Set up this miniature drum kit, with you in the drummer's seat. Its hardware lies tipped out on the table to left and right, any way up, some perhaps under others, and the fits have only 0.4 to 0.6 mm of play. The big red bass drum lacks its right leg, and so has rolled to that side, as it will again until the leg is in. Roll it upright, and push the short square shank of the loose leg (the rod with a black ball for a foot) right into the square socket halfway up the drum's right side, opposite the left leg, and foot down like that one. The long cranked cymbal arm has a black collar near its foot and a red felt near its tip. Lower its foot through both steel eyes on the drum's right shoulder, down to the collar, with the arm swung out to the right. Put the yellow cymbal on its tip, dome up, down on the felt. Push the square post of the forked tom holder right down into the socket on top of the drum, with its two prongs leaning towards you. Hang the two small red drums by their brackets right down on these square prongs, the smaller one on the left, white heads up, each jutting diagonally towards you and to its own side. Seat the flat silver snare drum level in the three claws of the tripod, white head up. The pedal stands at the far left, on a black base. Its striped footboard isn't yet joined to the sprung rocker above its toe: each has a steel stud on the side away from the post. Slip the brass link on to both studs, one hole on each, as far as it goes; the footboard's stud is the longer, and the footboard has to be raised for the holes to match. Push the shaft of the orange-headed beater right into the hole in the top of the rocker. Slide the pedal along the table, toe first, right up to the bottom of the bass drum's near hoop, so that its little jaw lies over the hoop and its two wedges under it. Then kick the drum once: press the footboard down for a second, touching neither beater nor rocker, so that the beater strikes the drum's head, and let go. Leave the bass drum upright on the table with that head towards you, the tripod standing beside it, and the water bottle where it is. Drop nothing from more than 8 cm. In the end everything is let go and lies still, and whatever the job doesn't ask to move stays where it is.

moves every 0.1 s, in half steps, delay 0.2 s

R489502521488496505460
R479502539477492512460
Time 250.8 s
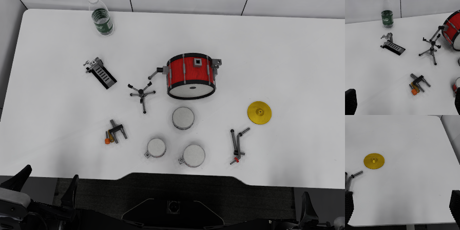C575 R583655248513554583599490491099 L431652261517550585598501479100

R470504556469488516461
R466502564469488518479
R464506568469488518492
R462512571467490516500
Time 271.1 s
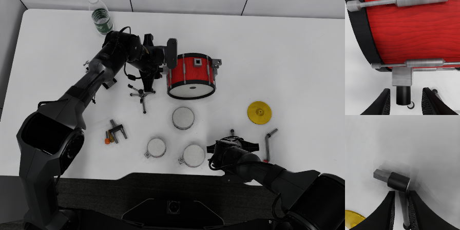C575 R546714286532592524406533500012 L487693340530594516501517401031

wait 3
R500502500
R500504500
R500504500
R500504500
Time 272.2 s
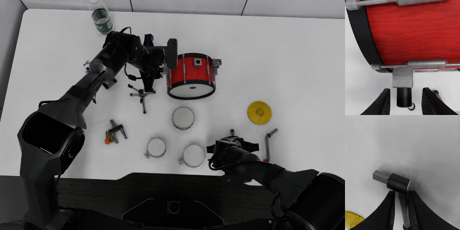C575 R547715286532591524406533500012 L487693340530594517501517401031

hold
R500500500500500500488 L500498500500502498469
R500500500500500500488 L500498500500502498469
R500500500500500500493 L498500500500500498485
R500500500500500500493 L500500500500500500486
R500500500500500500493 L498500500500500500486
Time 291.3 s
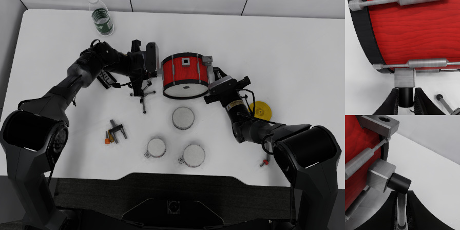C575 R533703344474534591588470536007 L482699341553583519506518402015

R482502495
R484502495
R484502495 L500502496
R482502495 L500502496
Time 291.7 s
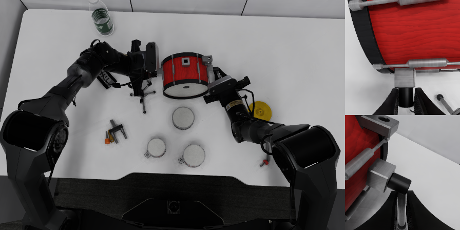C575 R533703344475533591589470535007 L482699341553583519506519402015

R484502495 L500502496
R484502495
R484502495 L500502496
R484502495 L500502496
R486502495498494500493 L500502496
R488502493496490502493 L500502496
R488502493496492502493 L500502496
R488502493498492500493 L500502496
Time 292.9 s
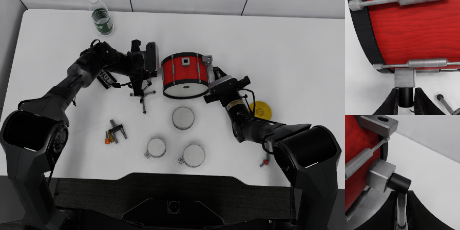C575 R532703345474534590589472536007 L482699341553583519506519402015

R490502493 L500502496
R490502493 L500502496
R490502493 L500502496
R494502498500498500493 L500502496
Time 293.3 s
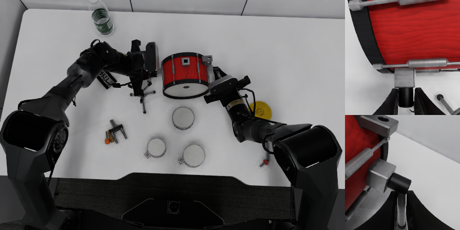C575 R532703345473534590589472537007 L482699341553583519506519402015

R498502502502500500493 L500502496
R494502502 L500502496
R492502503 L500502496
R500500500 L500502496
R500500500500500500493 L500502496
R502500500 L500502496
R504500500 L500502496
L500502496
R504500500500500500514 L500502498500502500514
R502500500500500500514 L500502498500502500509
R504500500500502500510 L500500498500502500506
R510496503 L502490496
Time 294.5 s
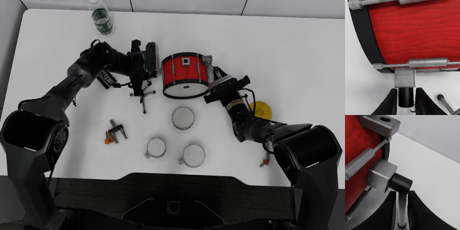C575 R532703344472534590588471538015 L482699341553583519506519402021

R510496503 L502484498
R510496503 L502486498
R508496503 L500486500
R508496501 L500488500
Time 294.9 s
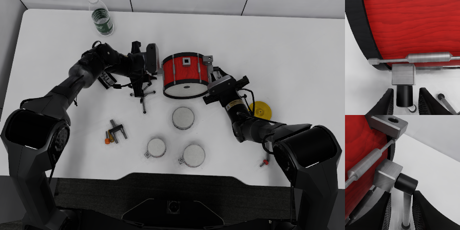C575 R531704344472535589588471539020 L482701341552583519506518402024

R506496502 L500490500
R506498502 L500494500
R504498500
R504500500
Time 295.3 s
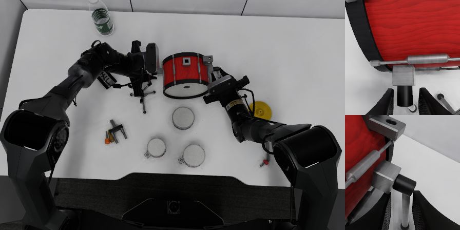C575 R532703344472534590588471538020 L482700341552583519506519402024

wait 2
R511492477 L486476495
R519484453496500500500 L471456488500498500500
R522486444490502503500 L461442479496492502500
R523488448484502505500 L454444469492484505500
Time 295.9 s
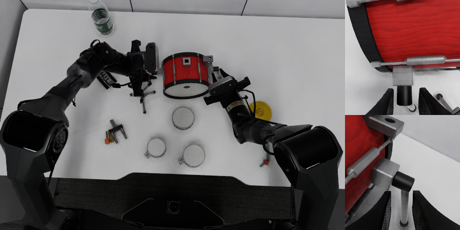C575 R533703342473535590588471538020 L482697341553582519505519402024

R521500457472504506524 L451448461486474505500
R523514460462506506524 L451450457484468503500
R525522458454506505512 L449452453482462503500
R527526452452506505500 L449456453482458503500
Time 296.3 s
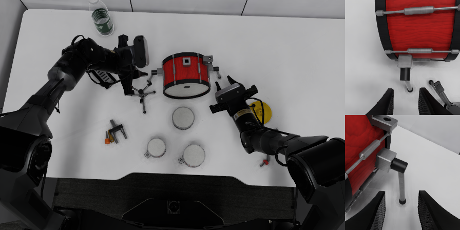C575 R536700334474541587589476538037 L475684337551583523515518403024

R531526446450508503500 L449460451484456503500
R534524440450510503500 L449462451484454503500
R538520433450512501500 L447466451486454503500
R542518429450512499500 L445468451488454503500
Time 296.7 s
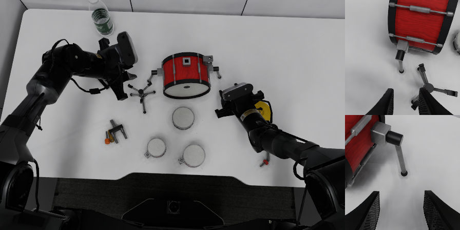C575 R541702327476560576592488538044 L468674330545585528536511407024

R545514425452514497500 L445472451490454501500
R549512419452516495500 L447472453490454501500
R551508415454516495500 L449476453492454499500
R552506412453518493500 L449480455492456499500
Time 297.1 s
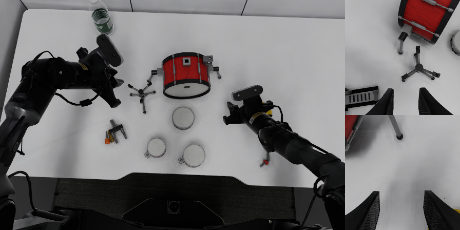C575 R547703317481577560594498533044 L460666322537587534558507419024

R540506435466514494500 L462492468494468500500
R542504435465514492500 L462494468496468500500
R546502429465516490500 L458492465496464498500
R538502439471512492500 L466496472496472498500
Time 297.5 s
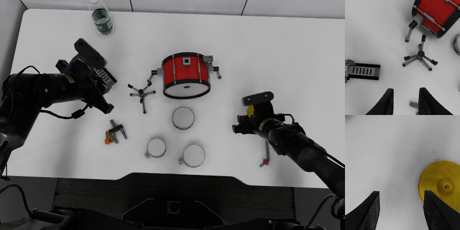C575 R554702305487589544597502525044 L453661315530587539574504433024

R540504437467516490500 L462494470498468498500
R544508433463516490500 L458494467498464498500
R537506446471514492500 L466498474498472498500
R535502452473514490500 L466498474500472498500
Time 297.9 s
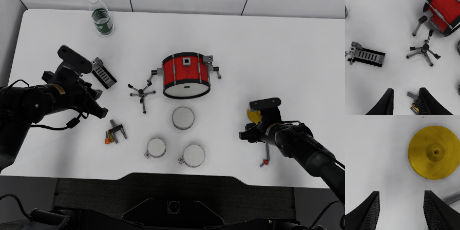C575 R559702296493595531598502517044 L448658310525586543585502447024

R533500454473514490500 L468500474500472498500
R535502454473514490500 L466500474500472498500
R528500468479510491500 L475504484500480500500
R524498472484508493500 L479506487500484500500
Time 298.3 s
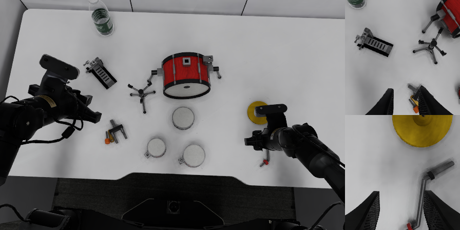C575 R564703288499598517600499510044 L443655305520586548592500461024

R523496476486508493500 L481506489500486500500
R520496475486508493500 L481506489500486500500
R521494477486508493500 L481506489498486500500
R519494479488506493500 L483506491498488500500
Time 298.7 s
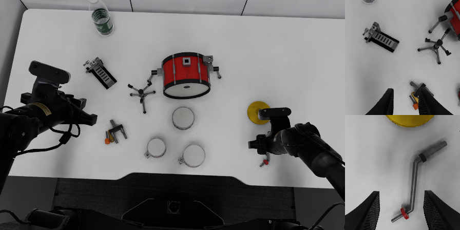C575 R567703284502600510600498506044 L440654303517585550595499469024

R519494481488506493500 L483506491500488500500
R519496481488506493500 L483508491500488500500
R519496483490506495500 L486508493500490500500
R515496487492504495500 L488508497500492502500
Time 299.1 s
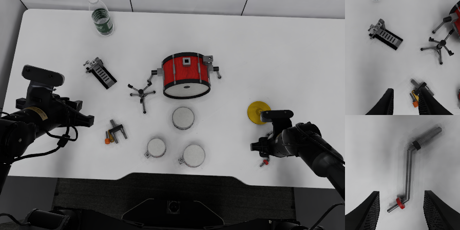C575 R569703281504600504600496503044 L438654301515585551597498475024

R511496491494504496500 L492508499
R510496493494502496500 L494510500
R508496493496502496500 L496510500
R508496495 L496510500
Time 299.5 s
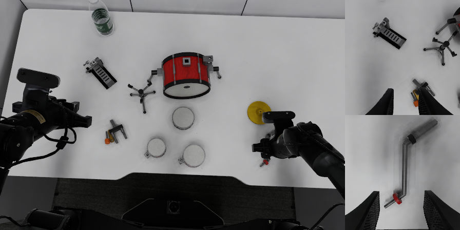C575 R570702280505600502600495501044 L437653300513584552598498479024

R508496495 L498510500
R506496496 L498508502
R504498498 L500504502
hold
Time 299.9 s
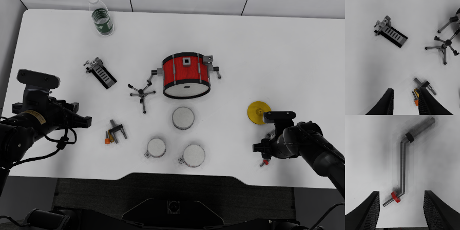C575 R570702279506600501600494501044 L436654300512585552598498480024

hold
L500500504
hold
hold
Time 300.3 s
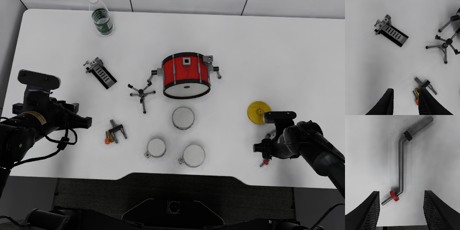C575 R571702279507600500600493501044 L436654300512585552598499480024

hold
hold
hold
R504516500500500500479
R508532499500500500479
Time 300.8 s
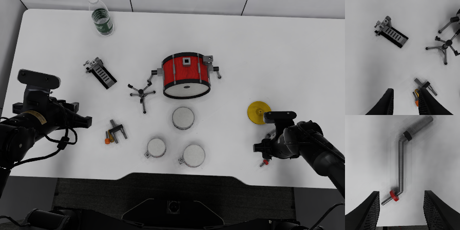C575 R571702279507600500600493501044 L436654300512584552598499480024

R506548498500500500489
R504552498
R500542498
R500534498
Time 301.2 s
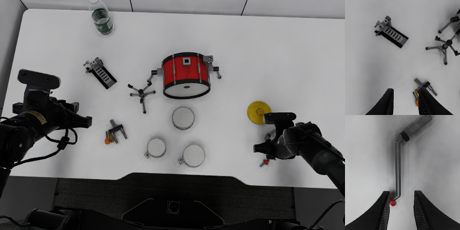C575 R572706279507600500600493500023 L436654300512584552598499480024

R500532498
R500530496
R500528496
R500528496
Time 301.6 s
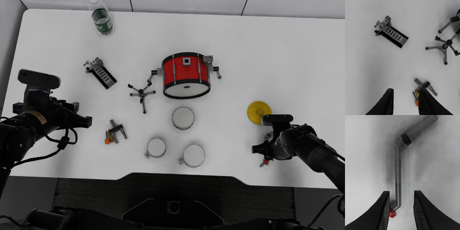C575 R572710279507600500600493500023 L436654300512585552598499480024

R500528496
R500526496
R500522496
R500516494
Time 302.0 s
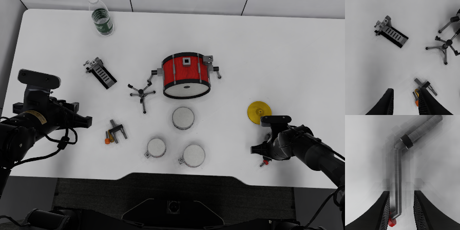C575 R572713280507600500600493500023 L436654300512585552598499480024

R500512494
R500510494
R500510494
R500510494
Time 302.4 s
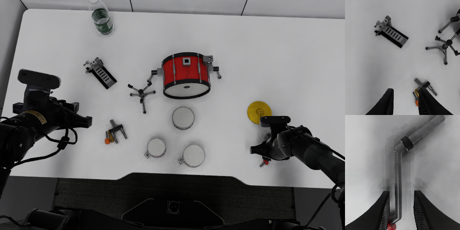C575 R572715280507600500600493500023 L436654300512585552598499480024

R500508496
R500504498
hold
hold
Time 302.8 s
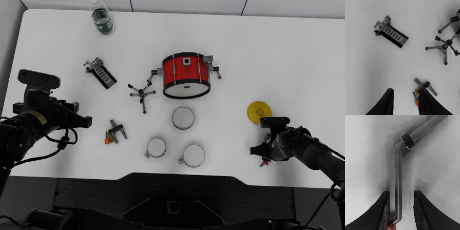C575 R572716279507600500600493500023 L436654300512585552598499480024

R500500498500500500477
R500500500500500500477
R500500500500500500491
R500500500500500500494
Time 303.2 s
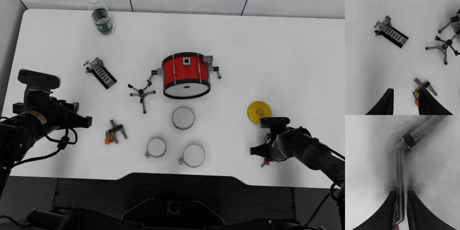C575 R572716279507600500600493500008 L436654300512585552598499480024

R500500500500500500494
R500500500500500500494
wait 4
R494476498498498502494 L497504518507510512516
R490454499498498506494 L492508537515518521516
R462448498497494514494 L493508549522524529507
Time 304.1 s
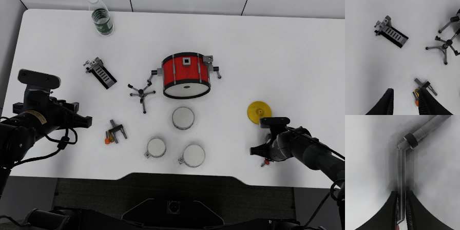C575 R572716279507600500600493501006 L436655300512584552598499479028

R434452498496492524494 L495508552524528531500
R442468500495494520494 L498502536518520523500
R432474500498490524494 L502502530515520521500
R422476501498488528494 L504502530515520519500
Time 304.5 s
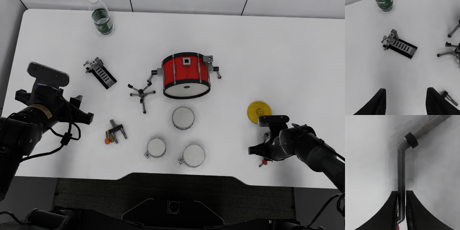C575 R567710278500600498600500503006 L435656308507580559594515468039

R420476501498488530494 L504502530513520519500
R412472502498488532494 L508502530515522521500
R408470502498486532494 L510502529515522521500
R414472502500486530494 L512502527515522519500
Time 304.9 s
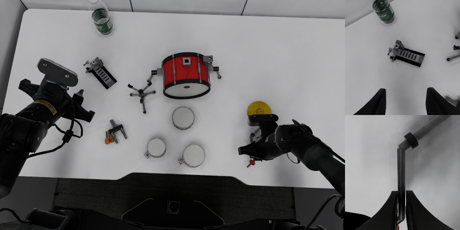C575 R556708278486599495599514507006 L435657312506576565587528460039

R414470502500486532494 L514500527515522519500
R412468500500486534494 L516500527515524521500
R418468499500488532494 L516500523513522519500
R416464501502488534494 L520500523513524519500
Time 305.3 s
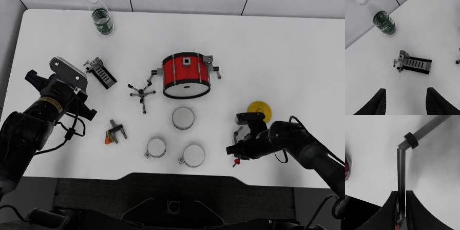C575 R543704278471595494594530514006 L437658317506571570578540452039

R412460502502486534494 L524502523515526519500
R418460501502486532494 L521502519513524517500
R416456501504486534494 L525502518515524519500
R414450502506488536494 L527502516515526519500
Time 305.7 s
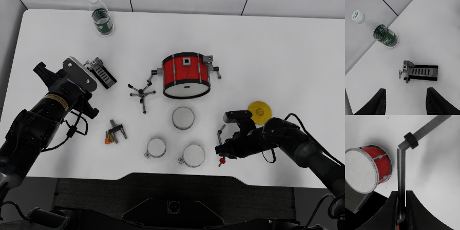C575 R531700279455589493587545519006 L440659321508567574566552446039

R422452503506488534494 L527500514513524517500
R420448503508488536494 L529502514513526515500
R418444503508488536494 L533502514513528517500
R424446503508488534494 L531502510513524515500
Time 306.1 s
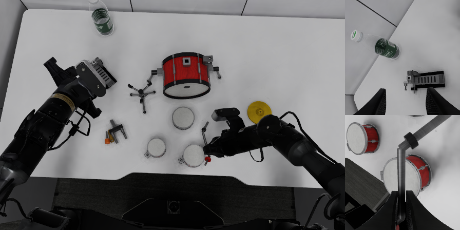C575 R519694279442581493578558525006 L443660323512563577553562442039

R448460501506492524494 L537504508515528517500
R470474500503494514494 L543506507515532519500
R482482497501494508494 L551508507517538519500
R486484497500496506494 L554510505517540519500
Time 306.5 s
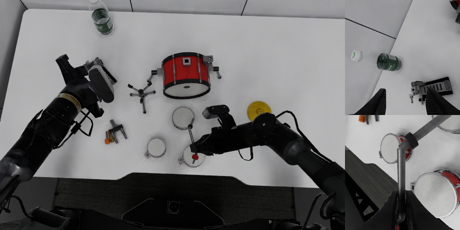C575 R511689280432573494569567529006 L448661325518558579537571439039

R486484497500496506494 L556510498517540519500
R488484497500496506494 L558510494517542519500
R490486497500496506494 L559512488517542519500
R494490498 L561514486517542517500
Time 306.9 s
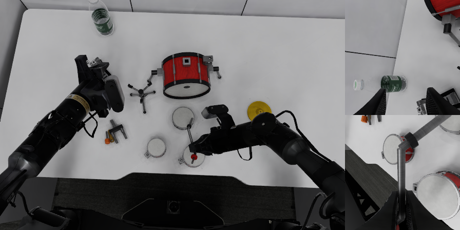C575 R510689280431572494568567530006 L456663326529554579515579440039

R496494500 L563516480517544517500
L563516476517544515500
L562516470517544515500
L562518466517544513500
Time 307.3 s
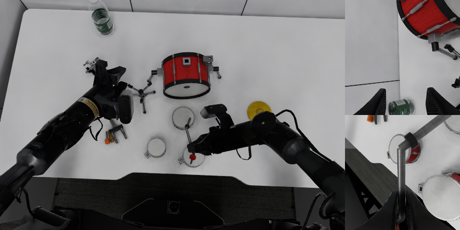C575 R509687280430571493566569531006 L466666324543551575493584447039

L562518462515544511500
L561518456515546511500
L561518450515546509500
L561520446514546507500
